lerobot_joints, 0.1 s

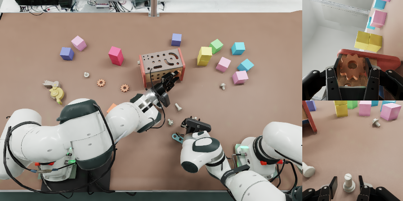R joints -18 -44 118 -154 -12 149 130, 167 -220 36, 74 -26 -62, -33 -94 0, 45. L joints -98 55 35 -114 153 112 -120, 411 -118 114, 64 -76 8, -12 -20 -97, 51. Camera -87 27 1040, 35 0 -94, 0 -100 0
{"right_j1.pos": -17.7, "right_j2.pos": -43.6, "right_j3.pos": 118.1, "right_j4.pos": -154.4, "right_j5.pos": -11.5, "right_j6.pos": 148.8, "right_j7.pos": 130.1, "right_grip.pos": 51, "left_j1.pos": -98.3, "left_j2.pos": 55.5, "left_j3.pos": 34.6, "left_j4.pos": -113.8, "left_j5.pos": 152.7, "left_j6.pos": 112.1, "left_j7.pos": -120.4, "left_grip.pos": 58}

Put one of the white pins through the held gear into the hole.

{"right_j1.pos": -18.2, "right_j2.pos": -43.3, "right_j3.pos": 118.2, "right_j4.pos": -155.4, "right_j5.pos": -11.8, "right_j6.pos": 151.1, "right_j7.pos": 129.7, "right_grip.pos": 50, "left_j1.pos": -98.3, "left_j2.pos": 55.5, "left_j3.pos": 34.6, "left_j4.pos": -113.8, "left_j5.pos": 152.7, "left_j6.pos": 112.1, "left_j7.pos": -120.4, "left_grip.pos": 12}
